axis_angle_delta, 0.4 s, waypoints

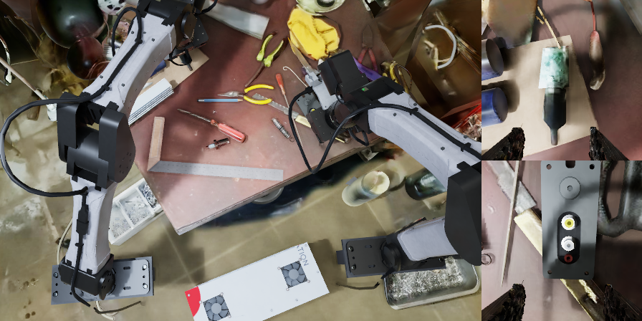R 293 -195 53, 21 8 -98, 39 -92 0, 54. L 500 109 84, 38 9 -92, 36 -93 6, 45. Camera 8 17 898, 25 -2 -97, -9 -100 0

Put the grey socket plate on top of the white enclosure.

right position: 1.7 0.5 -3.0; rotation: -0.35 0.93 0.12 5.0; gripper: 5.3
left position: 0.0 0.0 0.0; gripper: 4.5
